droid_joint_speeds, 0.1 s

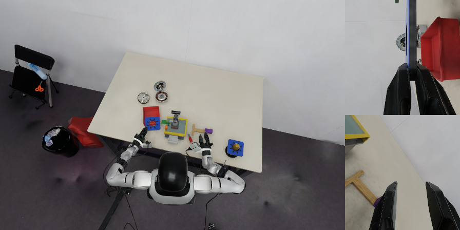R joints -7 -73 45 -38 13 20 -46, 304 -166 143, 99 15 1, 8 -59 81, 35. L joints -7 61 -30 1 36 -7 23, 340 184 98, 91 -42 -5, -4 3 -100, 7. Camera -149 8 1193, 48 1 -88, 6 -100 2

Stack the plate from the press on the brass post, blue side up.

[0.07, -0.67, 0.07, 0.19, -0.73, -0.82, 0.15, 0.58, 0.57, 0.40, 0.45, -1.72, -0.14, 1.00, -0.63, 1.00]
